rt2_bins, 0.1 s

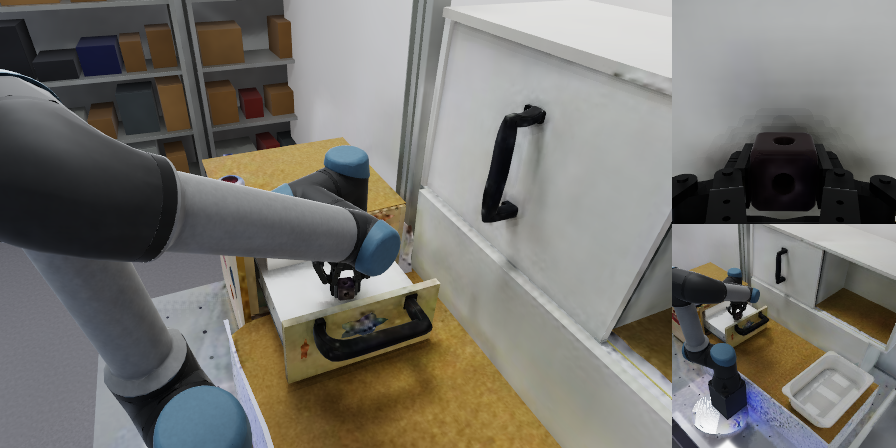R 308 262 146, 0 0 -100, 98 -18 0, 32. Camera 40 -358 768, 30 77 -57, 93 -37 0

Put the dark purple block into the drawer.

0 128 128 127 128 128 128 255
